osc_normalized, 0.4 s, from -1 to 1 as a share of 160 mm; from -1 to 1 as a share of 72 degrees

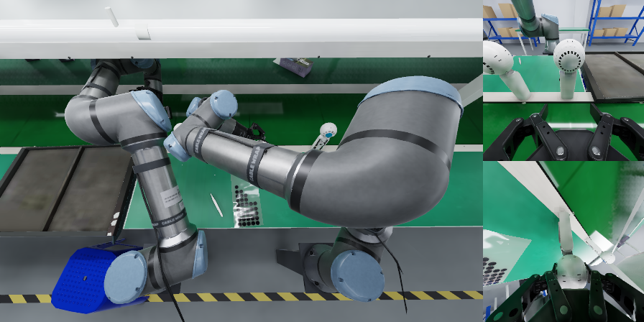R 432 -87 133, -12 -77 -62, 70 -51 50, 57. L 581 412 71, -83 0 -56, 0 100 0, 88. Camera 70 3 748, 44 0 -90, 0 -100 0

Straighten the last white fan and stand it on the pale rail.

[-0.002, 0.001, -0.002, -0.004, -0.002, -0.007, 0.59, 0.000, 0.000, 0.000, 0.000, 0.000, 0.000, -0.99]
